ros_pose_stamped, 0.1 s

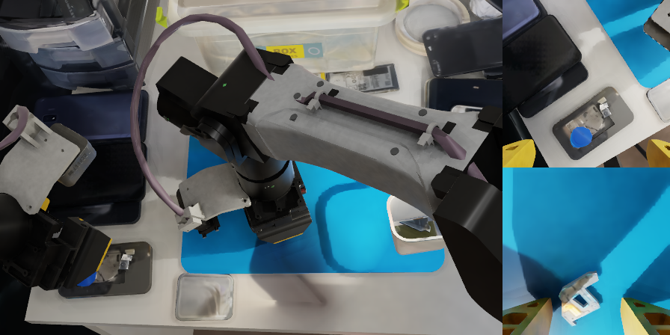R 265 79 15, 1 0 -100, 93 36 1, 43. L 199 272 136, 37 -21 -90, -50 -87 0, 70. Camera -1 -2 702, 41 15 -90, 6 -99 -13
right_pose: {position: {x: 0.2652, y: 0.0786, z: 0.0150}, orientation: {x: 0.565, y: 0.825, z: 0.002, w: 0.002}}
right_gripper: {position: 0.0433}
left_pose: {position: {x: 0.1991, y: 0.2716, z: 0.1364}, orientation: {x: 0.943, y: -0.251, z: 0.212, w: 0.057}}
left_gripper: {position: 0.0697}

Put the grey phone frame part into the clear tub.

right_pose: {position: {x: 0.2612, y: 0.0766, z: 0.0113}, orientation: {x: 0.571, y: 0.821, z: -0.006, w: 0.003}}
right_gripper: {position: 0.0381}
left_pose: {position: {x: 0.1991, y: 0.2713, z: 0.1364}, orientation: {x: 0.942, y: -0.252, z: 0.212, w: 0.058}}
left_gripper: {position: 0.0700}
